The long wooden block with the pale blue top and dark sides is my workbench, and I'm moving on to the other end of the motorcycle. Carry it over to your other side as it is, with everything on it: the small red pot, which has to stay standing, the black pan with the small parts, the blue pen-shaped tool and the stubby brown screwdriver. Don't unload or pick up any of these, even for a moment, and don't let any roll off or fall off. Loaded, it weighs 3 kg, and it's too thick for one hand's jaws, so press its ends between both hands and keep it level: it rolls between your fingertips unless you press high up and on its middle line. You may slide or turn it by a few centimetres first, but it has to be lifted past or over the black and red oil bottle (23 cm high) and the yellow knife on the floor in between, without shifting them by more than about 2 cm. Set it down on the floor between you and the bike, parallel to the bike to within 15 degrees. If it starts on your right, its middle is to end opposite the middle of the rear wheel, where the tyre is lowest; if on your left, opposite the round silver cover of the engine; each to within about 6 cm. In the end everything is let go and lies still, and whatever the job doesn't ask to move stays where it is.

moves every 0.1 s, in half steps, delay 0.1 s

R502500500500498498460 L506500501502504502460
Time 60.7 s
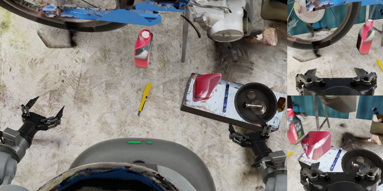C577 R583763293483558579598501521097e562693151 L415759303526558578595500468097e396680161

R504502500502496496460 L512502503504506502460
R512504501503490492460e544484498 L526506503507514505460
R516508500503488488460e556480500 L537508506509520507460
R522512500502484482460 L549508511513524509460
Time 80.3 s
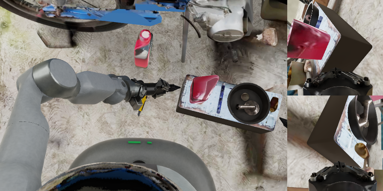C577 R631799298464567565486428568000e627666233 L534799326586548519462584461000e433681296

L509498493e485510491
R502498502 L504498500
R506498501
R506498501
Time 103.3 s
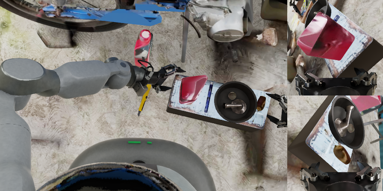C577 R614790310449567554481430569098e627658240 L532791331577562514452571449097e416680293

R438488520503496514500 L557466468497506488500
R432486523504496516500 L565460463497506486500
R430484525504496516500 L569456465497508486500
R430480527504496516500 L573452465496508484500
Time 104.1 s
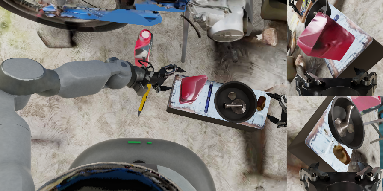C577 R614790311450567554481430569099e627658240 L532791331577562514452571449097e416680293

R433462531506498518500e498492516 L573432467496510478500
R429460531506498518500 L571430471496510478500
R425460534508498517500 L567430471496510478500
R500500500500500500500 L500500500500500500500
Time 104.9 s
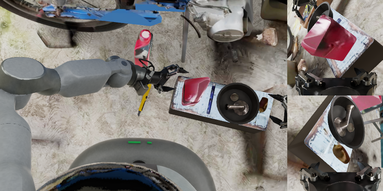C577 R616790310451569554480431570098e627657240 L534788330579560511453572450097e417680294

R496500502 L529508491
R496500502 L527504489
R496500502 L531504487e520512498
R494500503 L525498487
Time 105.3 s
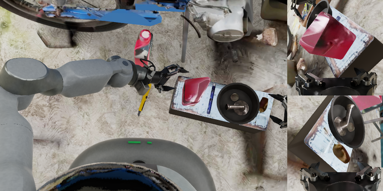C577 R617790310451569554480431570098e627657241 L534790331579560511452572450097e418681293

R494500503 L531496485e516508498
R494500503 L525496487
R494500503 L533496485e516508498
R494500503 L523494486
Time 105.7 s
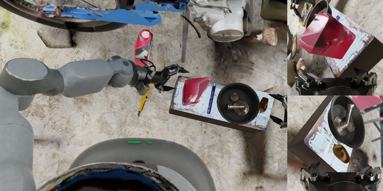C577 R617790310451569554480431570098e627657241 L534790331579560511452572450097e418681293

R494500503 L530492483e514506499
R494500501 L523494488
R494500501 L523492486
R494498501 L523490486
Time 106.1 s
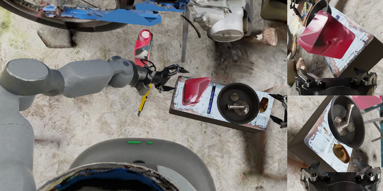C577 R617791310451569554480431570098e627658241 L535791331579560512452572450097e419681293

R494498501 L522490484
R498500500 L517490486
R504500498 L511490487498500496500
R508498495500500504500 L505490487498498498500
R510498495 L503492488
R511500493500500502500 L501494486500500500500
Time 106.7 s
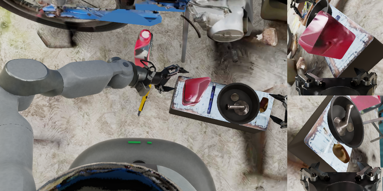C577 R617790310450567554481430569098e627659241 L534790331579560512453572449097e418681293

R511500491500500502500 L499496486500498500500
R511502491 L501496488
R509502493 L501498490
R510502495 L501498492
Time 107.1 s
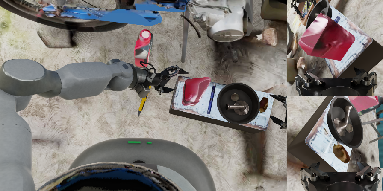C577 R617790309448566554483430569097e626660241 L534790330578561514453572449097e417681293

R512502495 L501498492
R512502495 L501500494
R510502495 L501500494
R510500495 L501500494
R512500495 L501500494
R510502495 L501500494
R510502495 L501500494
R512500495 L501500494
R512500495 L501500494
R510502495 L502500496
R510502495 L502500496
R512500495 L502500496
R515502492 L498500496
R521502490 L494500499500500502500
R527502489 L492502499
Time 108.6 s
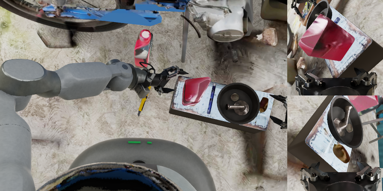C577 R617790309448566554483430569097e626660241 L534789329579560513453572449097e416681293

R523502492 L492502503
R519504492499500494500 L490508505
R517506490 L489512507500498504500
R515504490 L491510507
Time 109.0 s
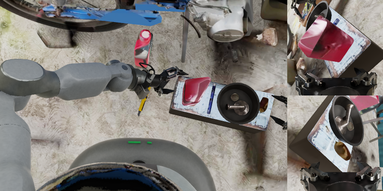C577 R619790309448566554482430569097e626661241 L534790328579560513453572448097e416681293

R515502490 L491508509
R513502491 L491506511
R513502493 L491506511
R513502493 L491506511
R513502493 L491506511
R513502493 L491506511
R513502493 L491504509
R511502493 L491504509
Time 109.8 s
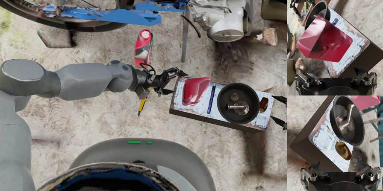C577 R619790308448566554482430569097e626661241 L534790328578561513453571448097e416681293

R510502495 L493504507
R506500497 L493502507
L493502507
L494502505
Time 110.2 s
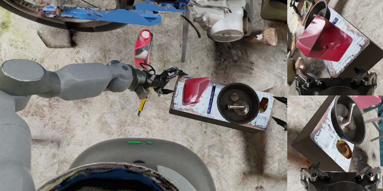C577 R621791308449567554481430569097e626661241 L533790328578561513453571448097e416681293

L494502505
L494502505
L494502505
L494502505
L494502505
L496500504
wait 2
R488500503 L500500504
R479500506 L503498506
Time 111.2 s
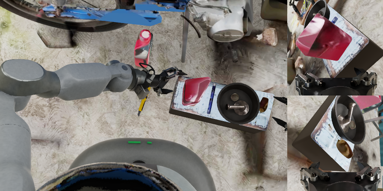C577 R621791307449567554481430569097e626660241 L533791328578562514452571448097e416681293

R477498508502500502500 L503498508
R485496508 L505498506
R493498507 L504498504
R494498505 L506496501
